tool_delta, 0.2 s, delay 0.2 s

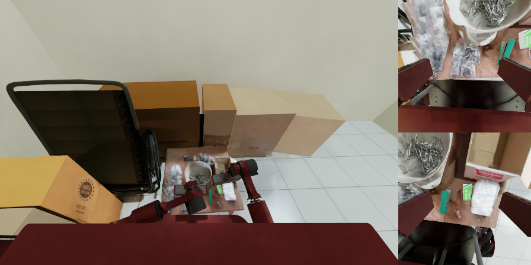R 140 808 378, -6 97 25, 98 1 20, 92. L -48 797 309, -6 96 27, 100 6 2, 92. Base. Camera 949, 0 70 71, 100 0 0

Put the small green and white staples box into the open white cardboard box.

R500506510497500516473 L500500500500500500499 B500500500
